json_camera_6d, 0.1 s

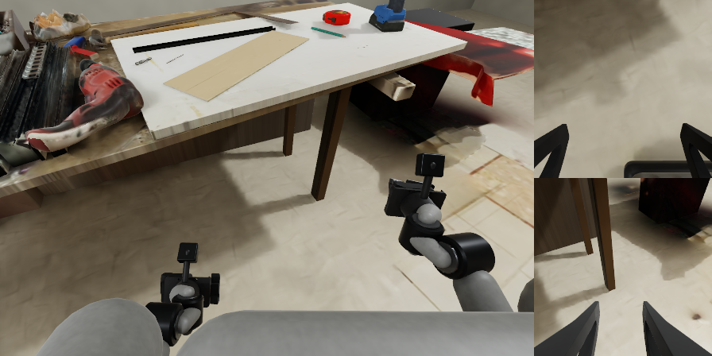R 307 14 610, 10 -45 89, 99 9 -7, 35. L -181 265 682, -1 9 100, 100 2 1, 89. Base. Camera 287, 0 -70 -72
{"right": {"position": [0.307, 0.014, 0.610], "rotation": [0.053, -0.889, -0.456, 0.993, 0.094, -0.067], "gripper": 0.035}, "left": {"position": [-0.181, 0.265, 0.682], "rotation": [0.017, -0.996, 0.087, 1.000, 0.018, 0.011], "gripper": 0.089}, "base": [0.000, 0.000, 0.000]}

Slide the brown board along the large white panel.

{"right": {"position": [0.306, 0.005, 0.600], "rotation": [0.053, -0.889, -0.455, 0.994, 0.093, -0.065], "gripper": 0.034}, "left": {"position": [-0.181, 0.263, 0.677], "rotation": [0.016, -0.996, 0.089, 1.000, 0.017, 0.011], "gripper": 0.089}, "base": [0.000, 0.000, 0.000]}
